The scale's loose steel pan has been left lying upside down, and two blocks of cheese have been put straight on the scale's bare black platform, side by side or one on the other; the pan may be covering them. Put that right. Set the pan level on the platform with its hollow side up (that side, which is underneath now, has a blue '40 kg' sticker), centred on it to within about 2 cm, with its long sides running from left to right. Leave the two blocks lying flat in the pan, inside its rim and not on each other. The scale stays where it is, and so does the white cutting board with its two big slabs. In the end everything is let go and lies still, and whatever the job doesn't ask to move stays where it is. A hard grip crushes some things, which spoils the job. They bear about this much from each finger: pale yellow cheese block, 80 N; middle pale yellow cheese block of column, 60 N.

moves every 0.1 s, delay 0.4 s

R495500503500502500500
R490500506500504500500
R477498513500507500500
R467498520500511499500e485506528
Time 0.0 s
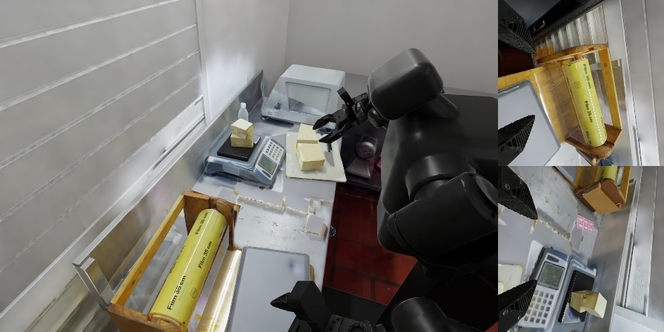C538 R566659497419559494492498600095e661640432 L502663314432559544555502583095e630623282

R453496525500514500500e472510538
R446496528500516499500
R440493530500517500500
R437489531500517501500
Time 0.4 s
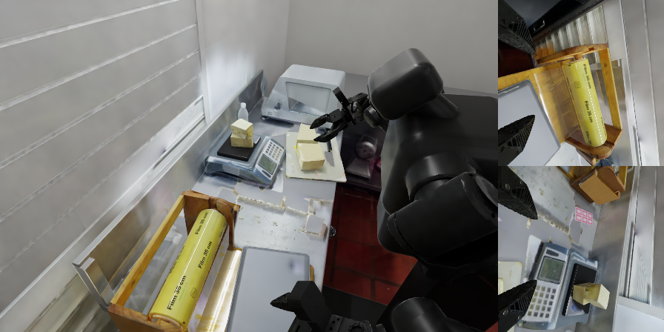C538 R560660502420560502502499600095e657642436 L502663314432559544555502583095e630623282

R437490531500517501500
R437489531500517501500
R437489530499517501500
R437489530499518501500
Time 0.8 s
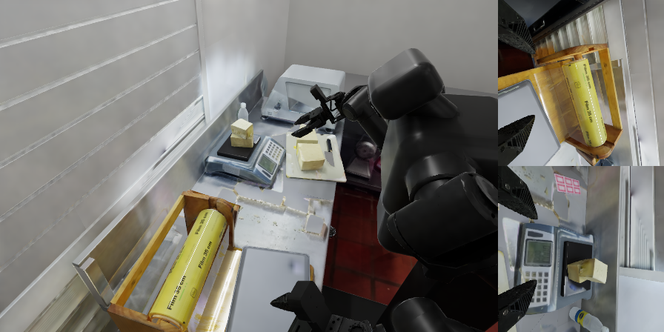C538 R539661517427563525532500595095e635647451 L502663314432559544555502583095e630623282

R441495524498515500500
R440499523498514500500e411478480
R452505517498507502500e440482483
R465516509497501502500
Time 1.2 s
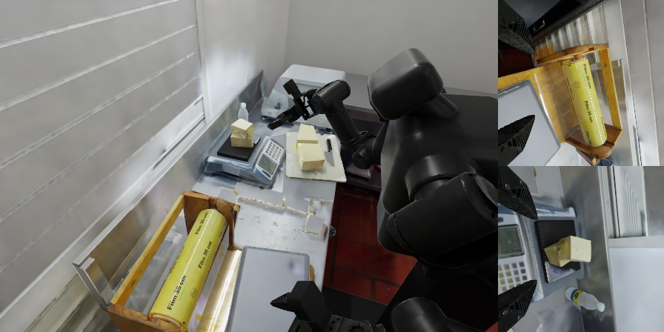C538 R519660532437563545556498583095e604648455 L502663314432559544555502583095e630623282

R485515511
R491510506
R496504503
hold
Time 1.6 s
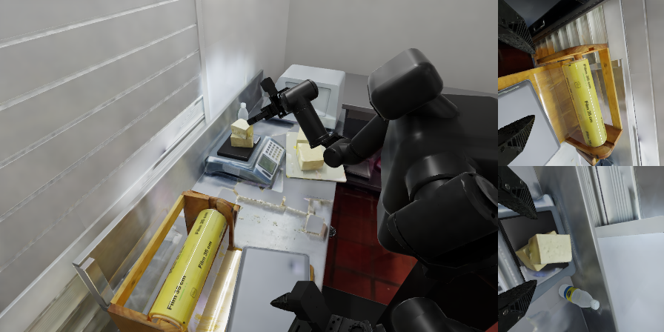C538 R501662539443564551566499575095e580644449 L502663314432559544555502583095e630623282

hold
hold
R496504503
R492509505500498500500
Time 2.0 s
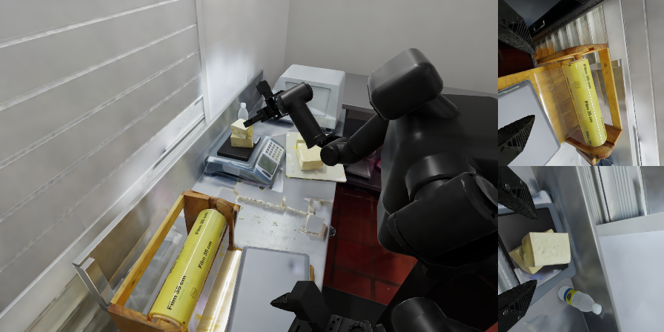C538 R498666542443565551566500575095e577642449 L502663314432559544555502583095e630623282

R487517509
R485522515500498500500
R484523515e502494516
R485522516e502493518
R491515514
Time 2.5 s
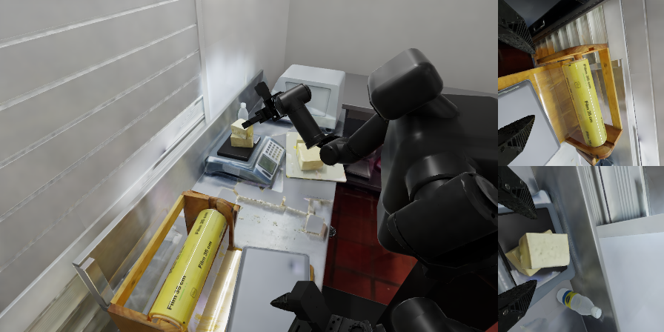C538 R495669544442564550565499576095e577642450 L502663314432559544555502583095e630623282

R493510508
R497503504500500500460
R500500502500500500460e503499505
R500499502500500500462e504500504
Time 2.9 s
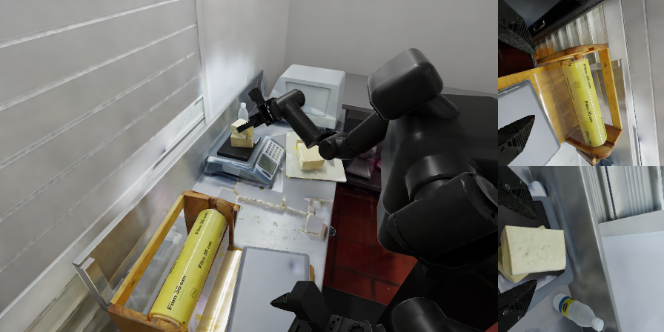C538 R489678549441564549564500577095e576639454 L502663314432559544555502583095e630623282

R502500502500500499477
R501502499500500499485
R501502499500500500486
R500501499500500500486
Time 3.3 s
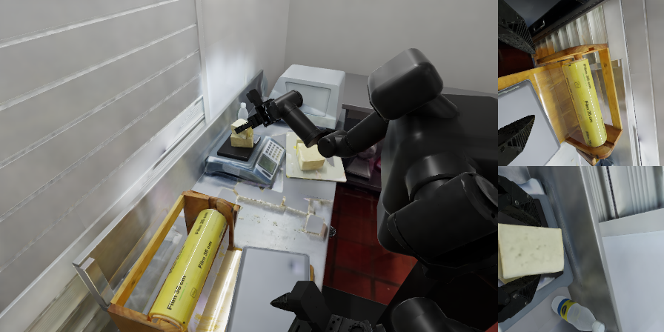C538 R488679550441564549564500577072e576638456 L502663314432559544555502583095e630623282

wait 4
R500494500
R500488500
R498475494500499500490
R494463490501498501490e503497508
R486465477503495503490e506503501
R487477466504493502490
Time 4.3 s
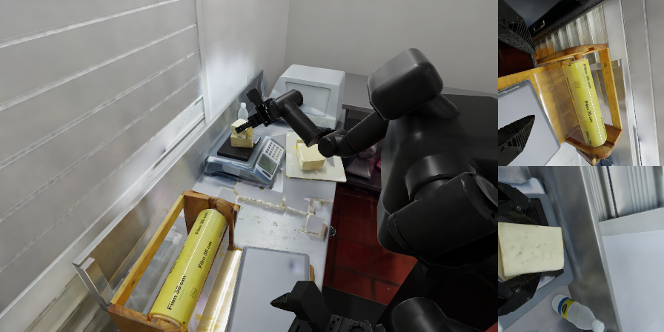C538 R488678550442565549564500577067e576638456 L502663314432559544555502583095e630623282

R484492448502491500490
R480494440501489501490
R479494437501489502490
R481495438501489501490
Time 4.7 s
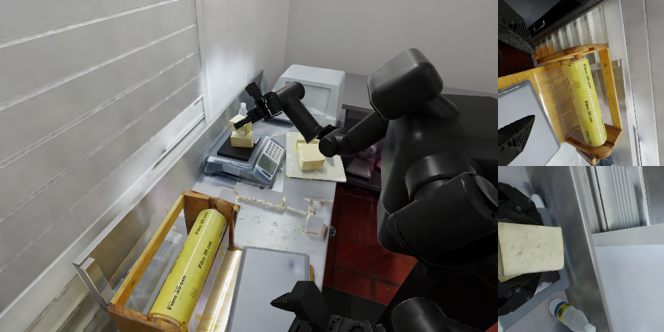C538 R486669539439565545560500580067e578640455 L502663314432559544555502583095e630623282

R480500438501489501490e509510485
R480503440501490502490e510510485
R489502465501494501490e507506492 Le500500500
R495497489e504501501 Le500500500
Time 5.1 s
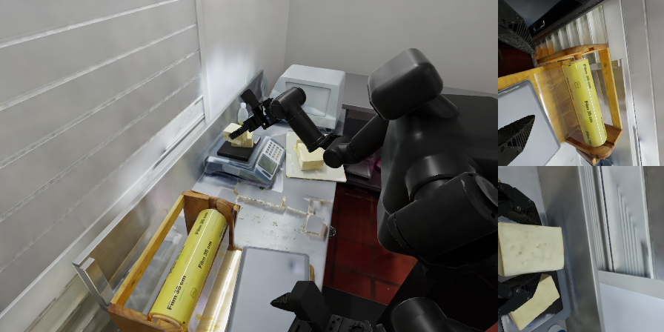C538 R479669514434566535547500588067e580645448 L502663314432559544555502583095e630623282

R493508484502497501490
R493508484501497501490e508505496 Le500500500
R496505487e506502502 Le500500500
R493508484502497502490
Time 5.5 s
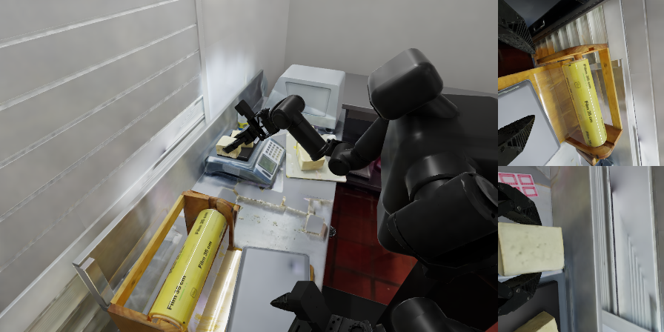C538 R474672497430566529539501592067e583647443 L502663314432559544555502583095e630623282

R490532476502496502490
R491555470500496500490
R498564483e520507498
R499562492e518504507
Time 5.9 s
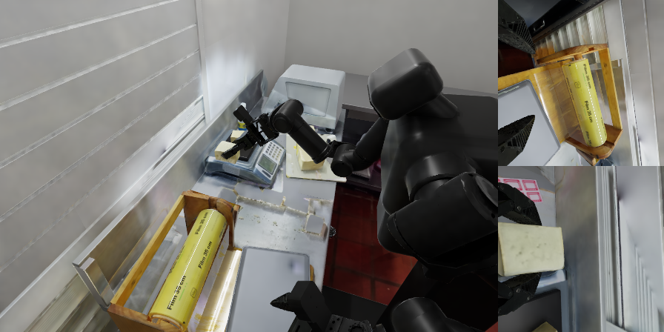C538 R472676492429565527536500593067e586649443 L502663314432559544555502583095e630623282

R502555500
R501547501
R498534499
R498526499e502498513
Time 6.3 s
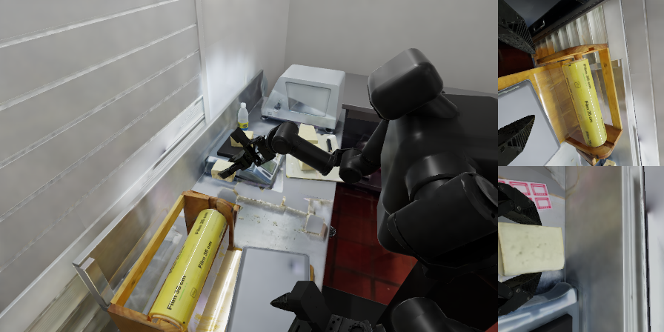C538 R469697482428565524532501595067e592652439 L502663314432559544555502583095e630623282

R496515500e502497517
R497508506
R495498506501500502529
R496496503501500502529
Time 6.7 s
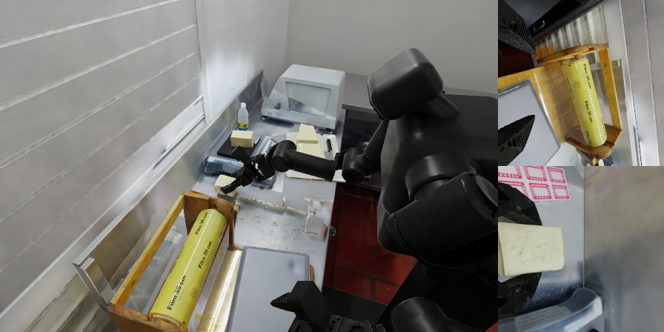C538 R470716481429566524533500595067e594652440 L502663314432559544555502583095e630623282

R497495503501499501524
R498497502500499501511
R498497503
R498497502
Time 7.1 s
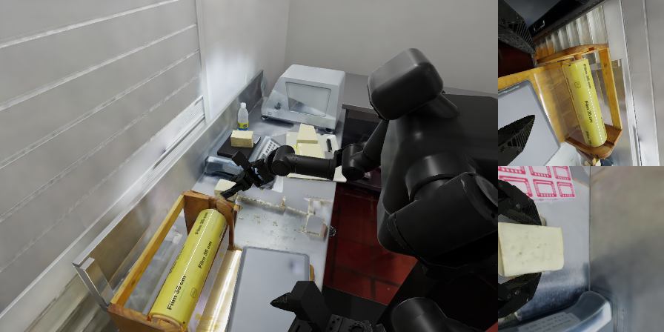C538 R470720481428565525532500595084e594651443 L502663314432559544555502583095e630623282

R499498502
R499498502
R499498501
hold
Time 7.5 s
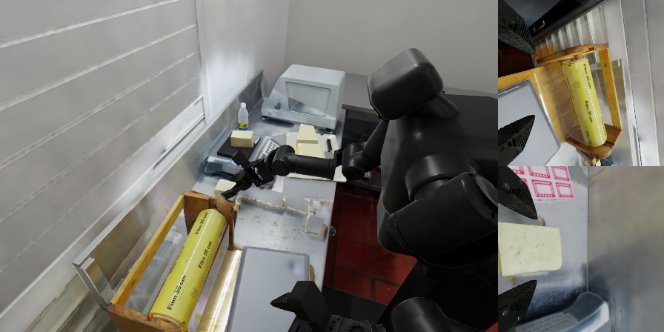C538 R470720481427565524532500595095e594651444 L502663314432559544555502583095e630623282

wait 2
R502494499
R504488499
R512476497
R518466495e523502512
R520455499e525499518
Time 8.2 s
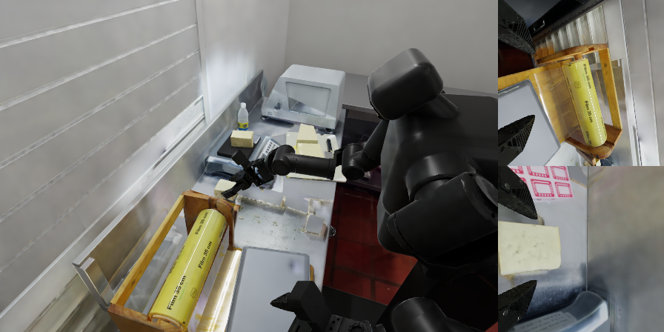C538 R469719482427564524531500595095e595651444 L502663314432559544555502583095e630623282

R523450506502498499500
R521449520502496500500
R519451533501495501500
R521456544501495500500
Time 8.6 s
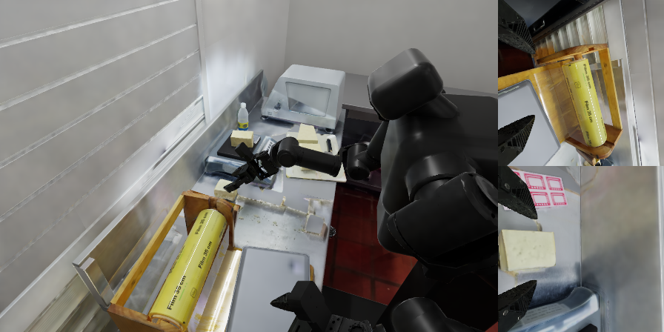C538 R474707480427564524532502595095e601652447 L502663314432559544555502583095e630623282

R521459548502495500500
R523465553502495500500
R525471555502495500500
R528481559502496499500
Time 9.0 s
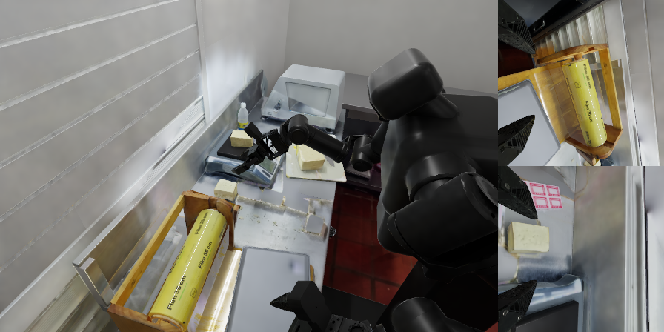C538 R482688487426565518525502597095e607649457 L502663314432559544555502583095e630623282

R530489560501497499500
R531497561501497498500
R532501560501497498500
R530503557501498498500e511479516
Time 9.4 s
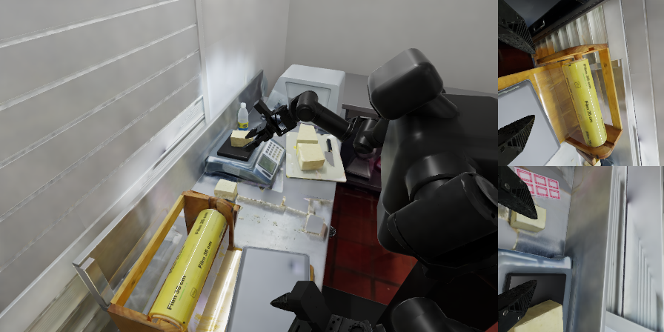C538 R491673510423563511515501599095e615638474 L502663314432559544555502583095e630623282

R527504553501498498500e505483513
R516507541
R508510533501499499500
R495516517
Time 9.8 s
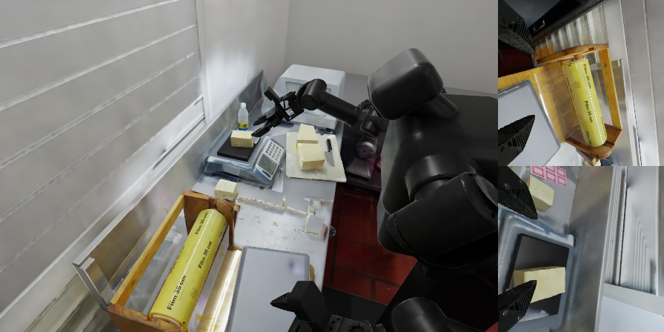C538 R501671530423564507510501599095e621628484 L502663314432559544555502583095e630623282

R487520509
R485516501
R489511499
R494505499
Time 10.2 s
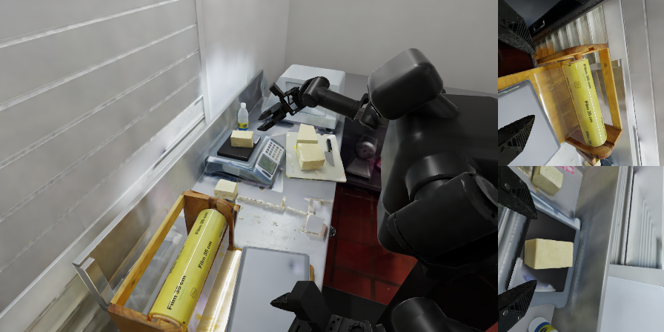C538 R506675546424564506508499600095e619624487 L502663314432559544555502583095e630623282

R498503498
R500502499
R500502499
R500502499
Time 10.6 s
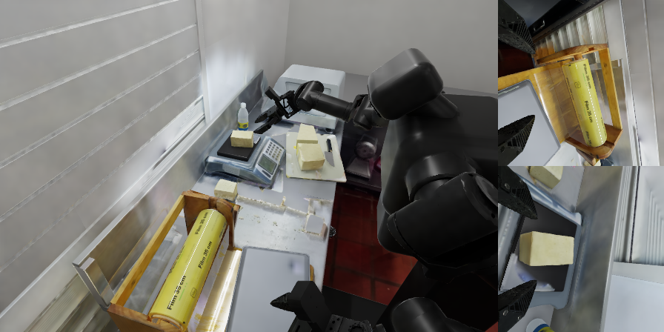C538 R502679547424564506507500600095e614624487 L502663314432559544555502583095e630623282

R500502499
R500502499
hold
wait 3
R496506501
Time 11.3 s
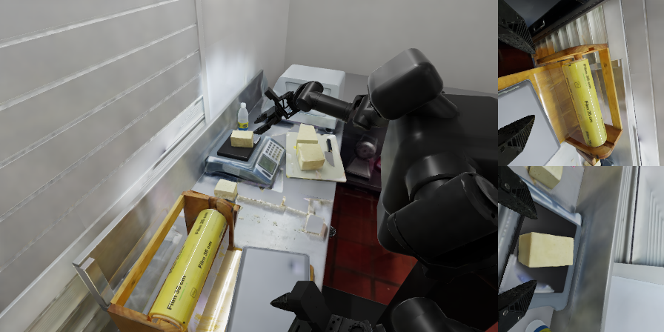C538 R501679546424564506507500600095e613625487 L502663314432559544555502583095e630623282

R491511501500501500500
R483518500499502500500
R476522501
R473522500
R473519500
R479513501
R485507500
